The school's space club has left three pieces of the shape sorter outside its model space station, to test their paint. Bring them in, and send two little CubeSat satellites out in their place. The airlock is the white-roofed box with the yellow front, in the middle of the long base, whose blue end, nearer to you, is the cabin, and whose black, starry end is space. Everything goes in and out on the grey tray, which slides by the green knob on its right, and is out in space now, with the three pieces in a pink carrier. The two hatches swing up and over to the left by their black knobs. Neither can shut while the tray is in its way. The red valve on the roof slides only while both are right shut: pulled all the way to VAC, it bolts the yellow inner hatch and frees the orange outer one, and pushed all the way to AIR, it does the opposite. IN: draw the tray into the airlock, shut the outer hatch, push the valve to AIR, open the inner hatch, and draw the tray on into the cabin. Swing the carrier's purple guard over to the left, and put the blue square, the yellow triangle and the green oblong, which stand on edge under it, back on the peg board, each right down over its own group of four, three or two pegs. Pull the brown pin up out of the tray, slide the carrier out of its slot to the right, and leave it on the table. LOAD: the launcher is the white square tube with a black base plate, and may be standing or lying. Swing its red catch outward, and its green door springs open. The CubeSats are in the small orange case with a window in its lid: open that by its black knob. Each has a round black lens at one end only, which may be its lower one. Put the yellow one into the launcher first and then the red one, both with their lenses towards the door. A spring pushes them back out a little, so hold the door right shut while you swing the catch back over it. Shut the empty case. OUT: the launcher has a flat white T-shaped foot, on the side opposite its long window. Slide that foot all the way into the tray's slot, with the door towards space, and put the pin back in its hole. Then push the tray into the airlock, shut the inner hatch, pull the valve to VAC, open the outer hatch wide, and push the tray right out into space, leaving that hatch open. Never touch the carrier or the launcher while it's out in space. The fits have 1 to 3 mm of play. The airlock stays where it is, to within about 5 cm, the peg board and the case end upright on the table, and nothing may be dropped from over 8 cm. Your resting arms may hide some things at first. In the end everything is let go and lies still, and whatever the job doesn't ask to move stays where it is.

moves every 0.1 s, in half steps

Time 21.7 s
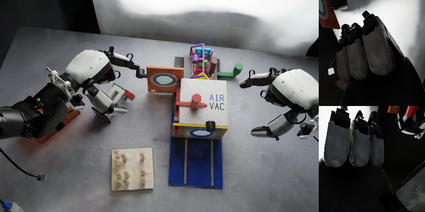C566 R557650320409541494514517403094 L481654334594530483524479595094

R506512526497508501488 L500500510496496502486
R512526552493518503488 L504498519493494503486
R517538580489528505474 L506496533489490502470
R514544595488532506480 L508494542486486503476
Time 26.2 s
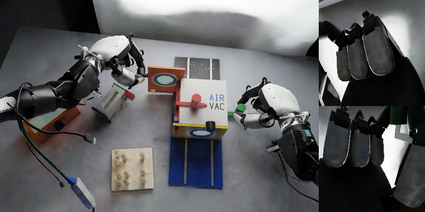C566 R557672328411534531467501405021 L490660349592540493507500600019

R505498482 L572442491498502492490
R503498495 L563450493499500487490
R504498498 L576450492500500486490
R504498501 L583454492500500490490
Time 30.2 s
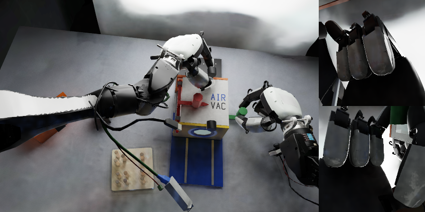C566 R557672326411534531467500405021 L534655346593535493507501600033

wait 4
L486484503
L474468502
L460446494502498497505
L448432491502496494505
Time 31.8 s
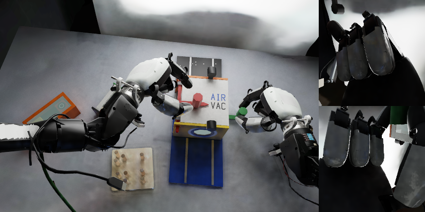C566 R557672326411534531467500405021 L518647325598518493507501600042

hold
hold
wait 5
L519512501500502500500
L536524501500504500500
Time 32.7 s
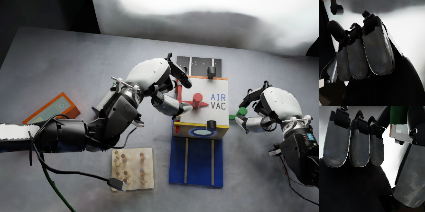C566 R557672326411534531467500405021 L518647326598518493507500600042

L534522500
L533522494
L531524494
L522518496
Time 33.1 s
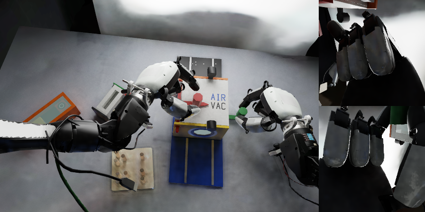C566 R557672326411534531467500405021 L523652326598518492508500600042

L513510495
L507502497
L503502502500500500460
L503502502500500500460
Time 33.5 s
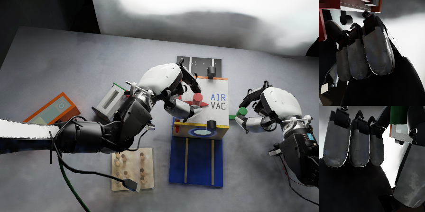C566 R557672326411534531467500405021 L524652326598518492508500600026

L502502501500500500469
L502500497498502499483
L501500498498502499483
L501502498500502500483
L504500505
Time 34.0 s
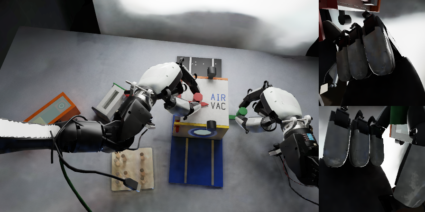C566 R557672326411534531467500405021 L524652326598518492508500600020

L505498513
L506498519
L505500518
L506498516
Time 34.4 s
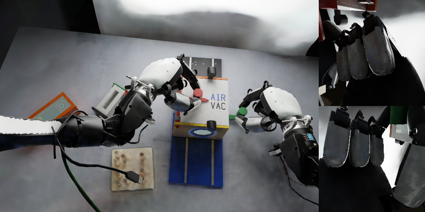C566 R557672326411534531467500405021 L525652329598518492508500600020

L505500511
L505500511
L505498513
L504500512
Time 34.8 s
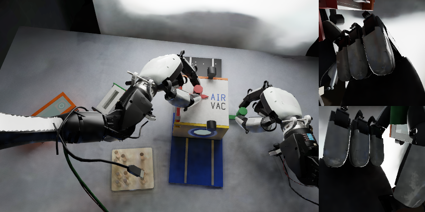C566 R557672326411534531467500405021 L525652331598518492508500600020

L504500508
L503500502
L503500502
L503500502
L503500502
L503500502
L503500502
L503500502
L503500502
L503500502
L503500502
L503500502
L503500502
L503500502498500499527
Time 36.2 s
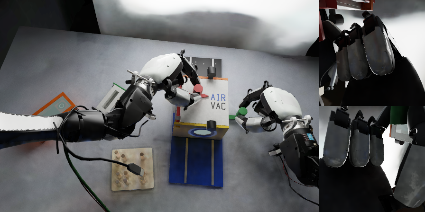C566 R557672326411534531467500405021 L525652332598518491509500600020

L503500502498500499527
L503500502498500499520
L502496504501498498513
L499496504501498498508
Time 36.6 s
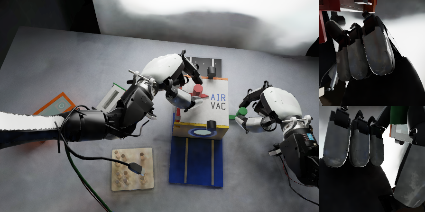C566 R557672326411534531467500405021 L526653332598518490510501600035

L498498503500498500506
L499498502500500500505
L499498502500500500505
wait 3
L483486500
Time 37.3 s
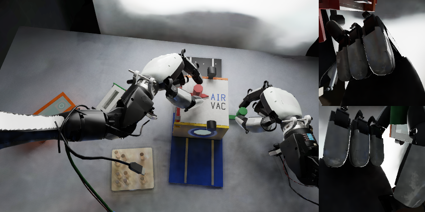C566 R557672326411534531467500405021 L526652332598518491509501600038

L467472502
L464450492503498502500
L466436482504496505500
L496432446503498507500
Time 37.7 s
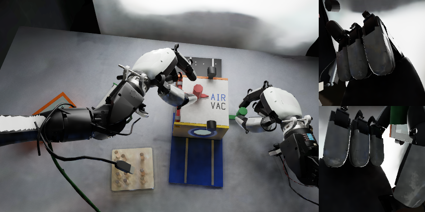C566 R557672326411534531467500405021 L521646330597521492509500600038

L517438419503498509500
L533488403501500513500
L541536395497504515500
L534558419495504514500
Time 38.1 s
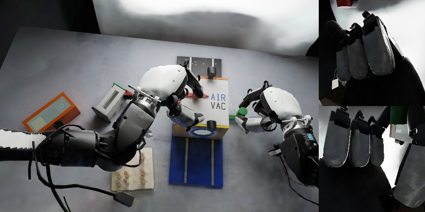C566 R557672326411534531467500405021 L524643315595531494507498600038

L527552441495504511500
L516528467497504505500
L509510484
L502504494
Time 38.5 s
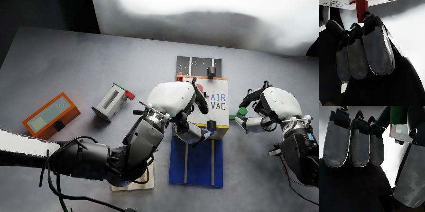C566 R557672326411534531467500405021 L527648309593535492509500600038

L499502497
hold
hold
L499502497
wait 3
L514518500
L527534499503498499500
L533540498
L532536493
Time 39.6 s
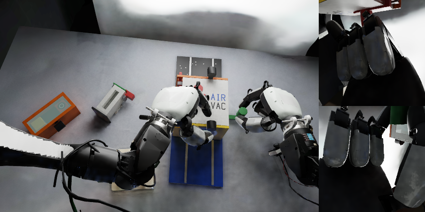C566 R557672326411534531467500405021 L530653309594535493508499600038

L521520495
L510508500
L503502502500500500495
L501500503500500500495
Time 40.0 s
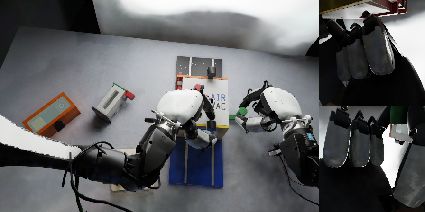C566 R557672326411534531467500405021 L532655309594535492509500600038

L501500503500500500492
L501500503500500500492
L501500503500500500492
L500500500500500500492
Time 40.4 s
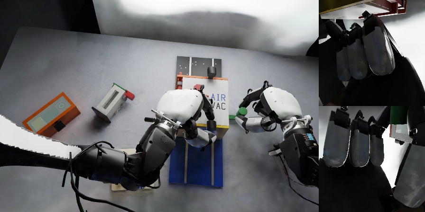C566 R557672326411534531467500405021 L532655309593535492508500600031

L500500500500500500492
L500500500500500500492
L500500500500500500492
L500500500500500500492
